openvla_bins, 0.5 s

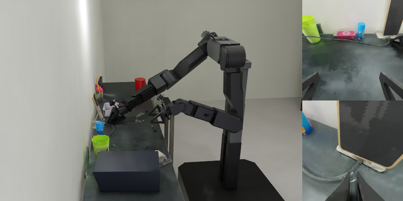R -256 134 1927, -69 68 -24, -56 -29 78, 11. L 3 94 1700, -92 40 4, -10 -32 94, 99. Camera 799, 0 -94 -34

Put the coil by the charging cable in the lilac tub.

126 129 127 128 128 128 27 128 128 128 128 128 128 253
